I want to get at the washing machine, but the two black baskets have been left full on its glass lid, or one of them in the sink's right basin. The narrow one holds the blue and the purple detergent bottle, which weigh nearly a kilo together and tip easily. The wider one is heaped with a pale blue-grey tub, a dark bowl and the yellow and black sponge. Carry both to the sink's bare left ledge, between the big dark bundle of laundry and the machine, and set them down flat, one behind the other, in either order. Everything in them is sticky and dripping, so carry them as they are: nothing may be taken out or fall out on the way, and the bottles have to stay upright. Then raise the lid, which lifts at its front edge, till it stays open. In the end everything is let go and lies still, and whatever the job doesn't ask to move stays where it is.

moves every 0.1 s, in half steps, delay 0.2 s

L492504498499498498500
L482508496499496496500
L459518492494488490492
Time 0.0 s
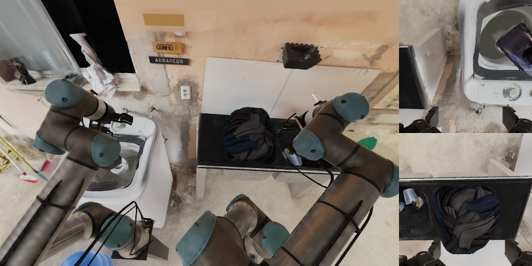C551 R597642366500588547400497506087 L417641376505588547400502507087

L435528489491482486492
L404542481487472478483
L376552477484466474483
L357562472483460469481
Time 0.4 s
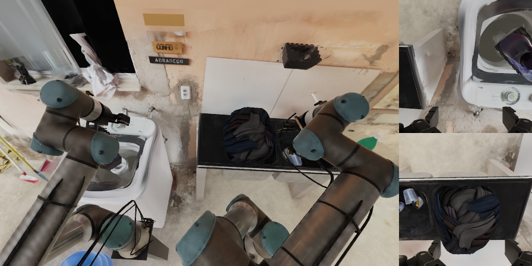C551 R597642366500588547400497506087 L413642375506589546400505503084

L343566469482456465482
L335570467480454462480
L329570466480454462482
L327572465480452462479
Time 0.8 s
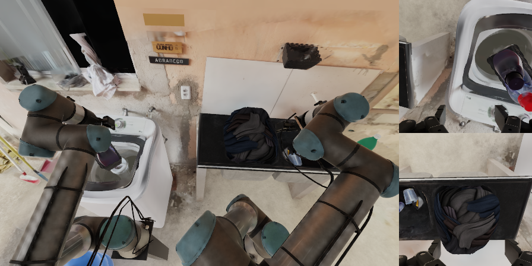C551 R597642366500588547400497506087 L399648373509591541402515489070

L327568465480452462481
L327570465480452462480
L329570466481452460482
L339580466480454462482
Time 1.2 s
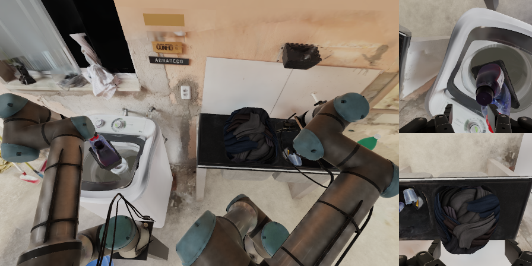C551 R597642366500588547400497506087 L376658368517592535411529465048

L349588469482456465483
L372616476485464470487
L395644483488468474489
L433650497492478484494
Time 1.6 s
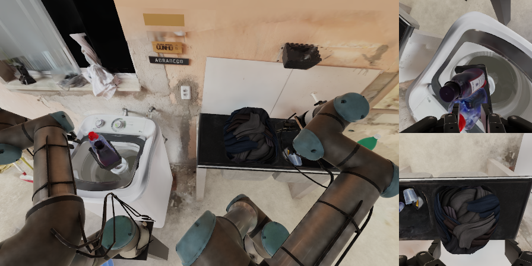C551 R597642366500588547400497506087 L359666365524592531423538448033

L466652506495486488500
L489624512496492493500
L503596513
L506562510
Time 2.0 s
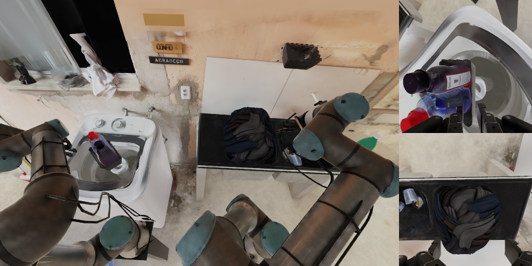C551 R597642366500588547400497506087 L347685364530591530434542437022

L504536507
L503520505
L501510502
L501506502
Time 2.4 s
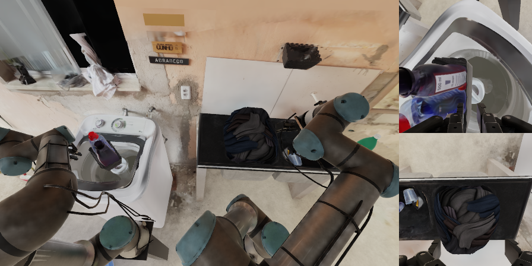C551 R597642366500588547400497506087 L348693365530591529436542436022

hold
hold
hold
hold
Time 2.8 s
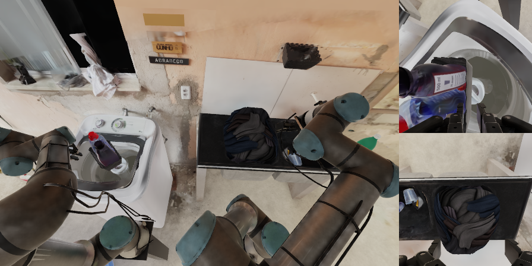C551 R597642366500588547400497506087 L348694365530591529436542436022

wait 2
L503508503
L505516505
L515544514
L521566523
L530586532501500502500
L534596537
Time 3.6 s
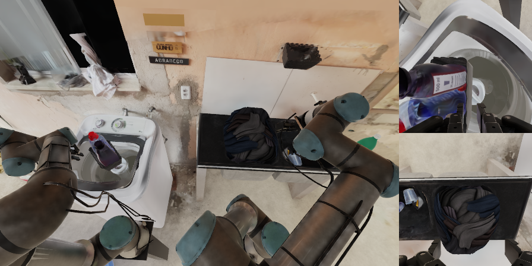C551 R597642366500588547400497506087 L349697366531591529436542436022

L535592535
L531584532
L527572525
L522562520
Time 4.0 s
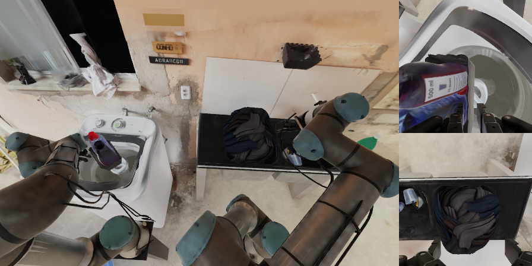C551 R597642366500588547400497506087 L352708370530591530436542436022

L517556516
L515554514
L512548511
L510544509
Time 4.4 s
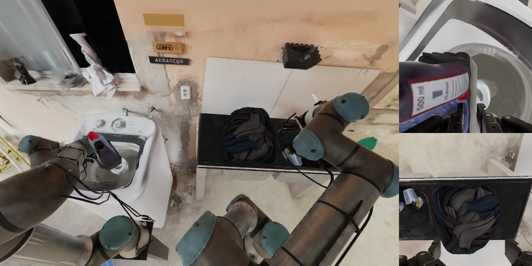C551 R597642366500588547400497506087 L355715373530591530435542436022

L507530506
L503520503
L501510502500500500478
L500506500500500500478
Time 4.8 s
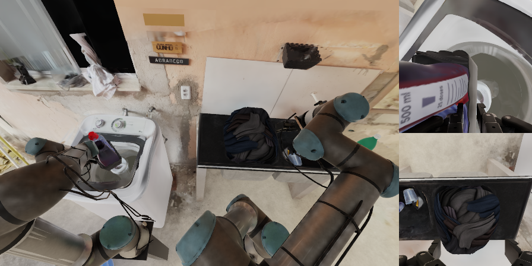C551 R597642366500588547400497506087 L357721374530591530435542436022

L500502500500500500478
hold
L500500500500500500491
L500498502500500500492
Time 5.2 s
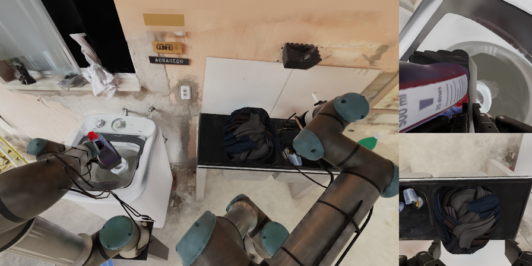C551 R597642366500588547400497506087 L357722374530591530435542436008

L500498502500500500492
L500498502500500500492
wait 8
L502490499
L502482499
L510452500
L516426504
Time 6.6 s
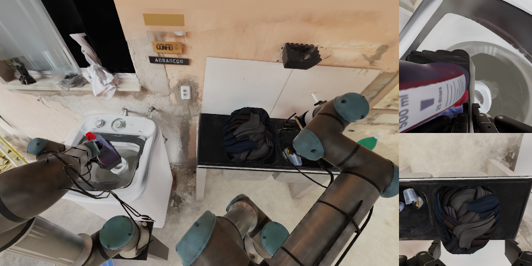C551 R597642366500588547400497506087 L357722374530591530435542436007

L542414524500506502493
L566408544500514502493
L601426577499526504493
L630442603499534506493
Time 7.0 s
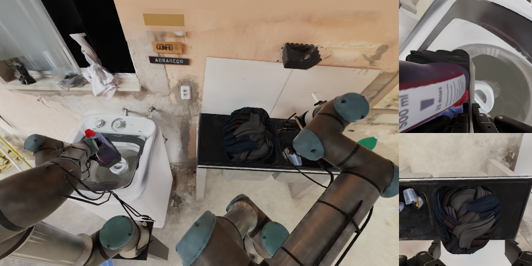C551 R597642366500588547400497506087 L359715375530591529435542437007

L650458622499540506493
L664468633498544508493
L671472639498546508493
L674478642498548508493
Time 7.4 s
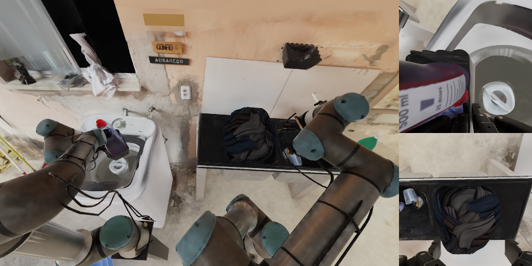C551 R597642366500588547400497506087 L373707387532592525427540445007

L676478644498548508493
L676480644498548508493
L678480645498548508493
L678480645498548508493
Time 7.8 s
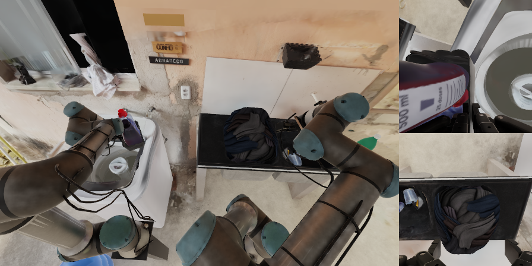C551 R597642366500588547400497506087 L391704402533593519417538459007

L678482643499550506493
L678484643499550506493
L681490639498550508493
L684498634498550508493
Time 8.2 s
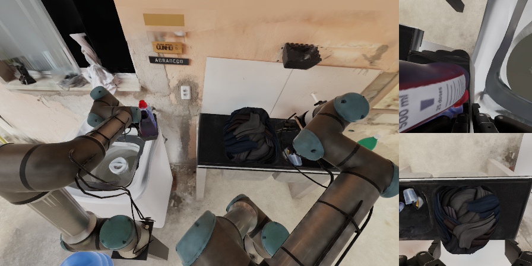C551 R597642366500588547400497506087 L414701422533594511409534478007

L688510627499540506493
L692520619497530503493
L696536608497518503493
L701548599500510502493
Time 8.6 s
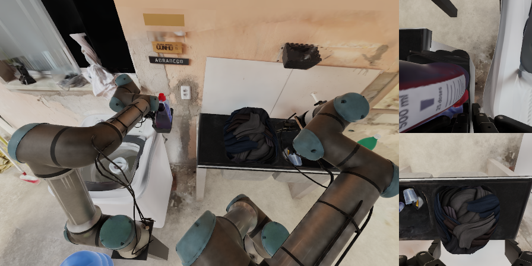C551 R597642366500588547400497506087 L436701438532595504405532497007

L703560589
L702566583
L703570579
L704574577
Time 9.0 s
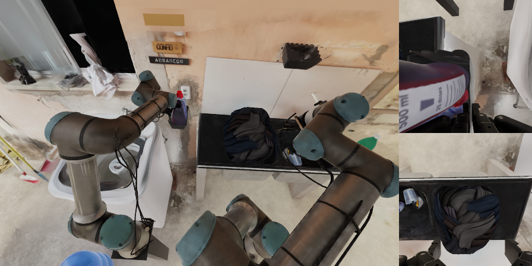C551 R597642366500588547400497506087 L460706451531595501405531502007

L704576577
L704576577
L698578574
L693578572
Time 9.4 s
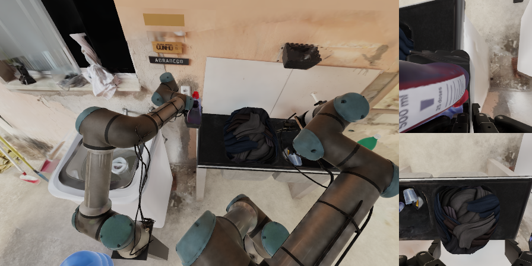C551 R597642366500588547400497506087 L481714459531595501405531502007

L667586560
L642594550
L603606533
L573616521
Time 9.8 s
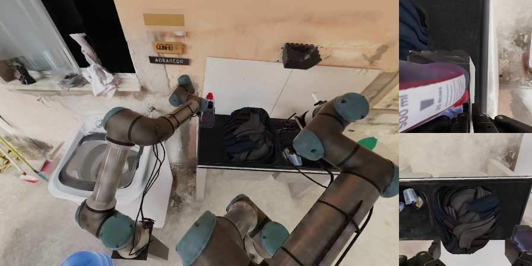C551 R597642366500588547400497506087 L505723468531595501405531502007

L547610511
L529602507
L518580504
L510562502
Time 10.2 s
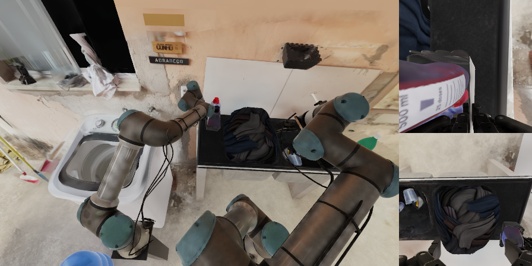C551 R597642366500588547400497506087 L518737472531595501405530502007

L506548501
L502538499
L500528498
L499520498
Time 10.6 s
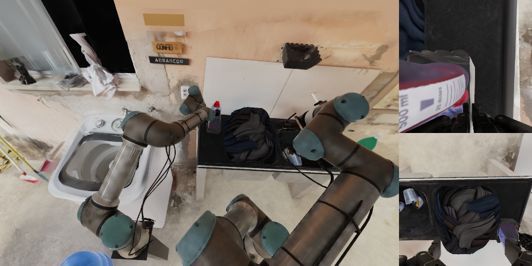C551 R597642366500588547400497506087 L519745473531595501405531502007

L499512498
L499508498
L499506498
L500504500
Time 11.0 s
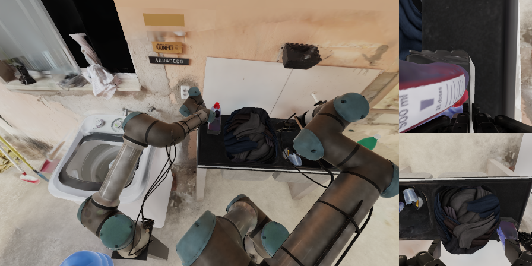C551 R597642366500588547400497506087 L519748473531595501405531502007

hold
hold
hold
hold
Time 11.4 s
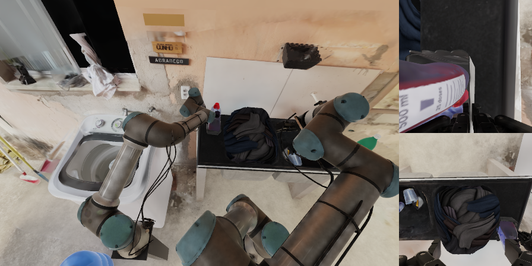C551 R597642366500588547400497506087 L519748473531595501405531502007

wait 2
L500496500500500500514
L500496500500500500513
L500496500500500500513
L500496500500500500513
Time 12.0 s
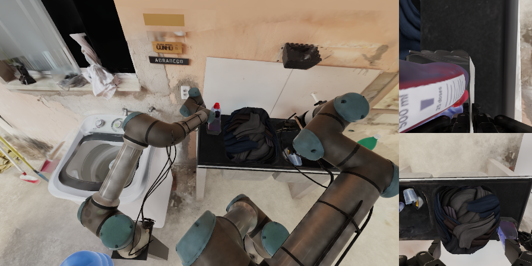C551 R597642366500588547400497506087 L519748473531595501405530502007

L499498498498500500505
hold
hold
L496488499
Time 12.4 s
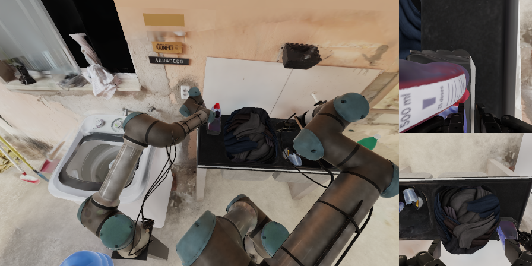C551 R597642366500588547400497506087 L519748473531595501405530502020

L492478500
L482446500
L471420499
L444398493
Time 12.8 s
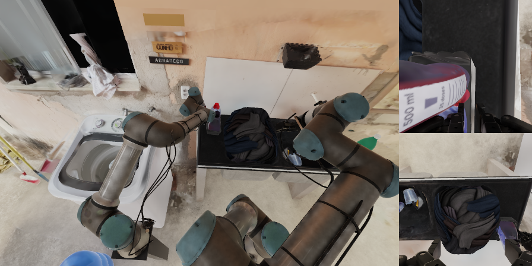C551 R597642366500588547400497506087 L519747472531595500405531502020

L421384486
L383380472
L354378464
L332378454
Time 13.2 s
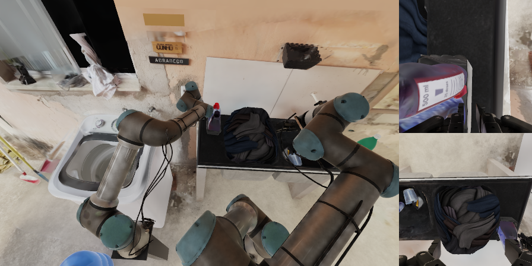C551 R597642366500588547400497506087 L514735472531595501405531502020

L319378449
L312384441
L308388432
L305400421
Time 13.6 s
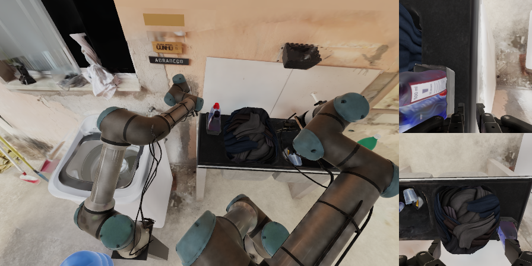C551 R597642366500588547400497506087 L495720467531595501405531502020

L303410410
L304420400
L304428392
L305434386
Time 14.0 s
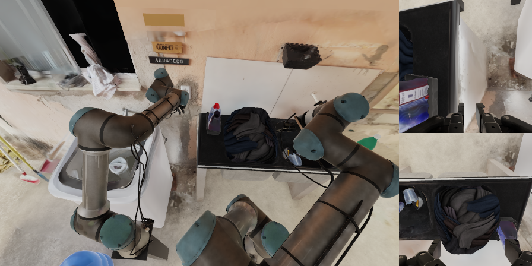C551 R597642366500588547400497506087 L471706459531595501405531502020

L305436384
L308440383
L309440385
L327448396
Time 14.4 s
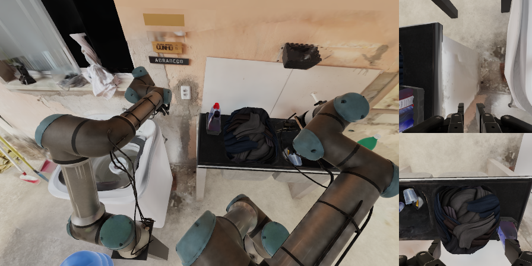C551 R597642366500588547400497506087 L451698447531595501405531502020

L345454406
L382464427
L410474444
L443486464
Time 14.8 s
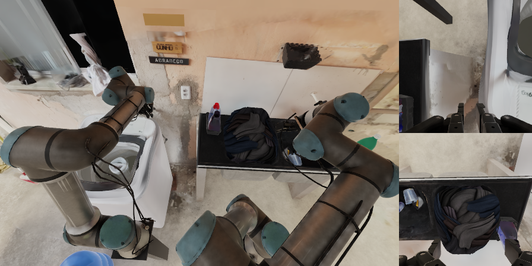C551 R597642366500588547400497506087 L428691434531595501405531502020

L466494478
L482498488
L491502494
L495504497
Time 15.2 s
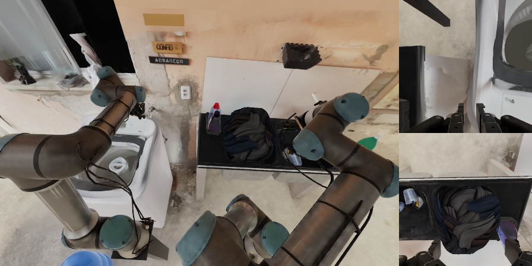C551 R597642366500588547400497506087 L418687428531595501405531502020

L499504498
hold
hold
hold
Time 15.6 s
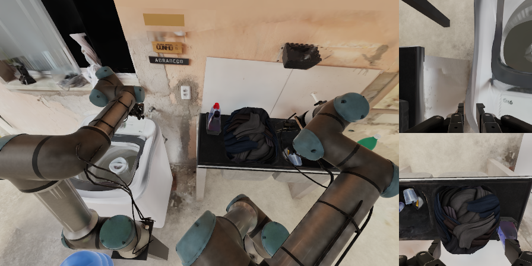C551 R597642366500588547400497506087 L417687427531595501405531502020

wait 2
R507506504
R517512508
R539532519498498501500
R561548531495496503500
R592574546493492504490
